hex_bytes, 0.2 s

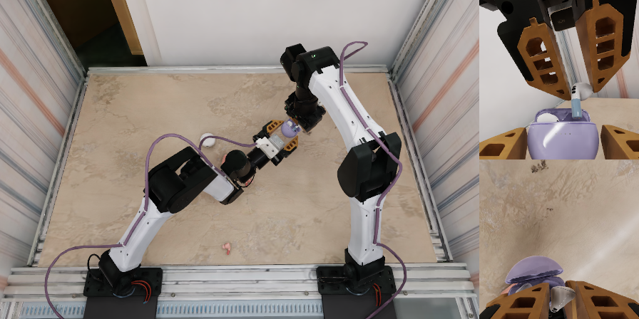R 165 772 549, 7 99 8, 65 2 -76, 16. L 128 804 546, 74 -26 62, 67 26 -69, 49. Camera 962, -1 87 49, 100 1 0

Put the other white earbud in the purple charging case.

7FE80781D7EA7FD7FEDEC7F48077FA7FB7F87F6F10
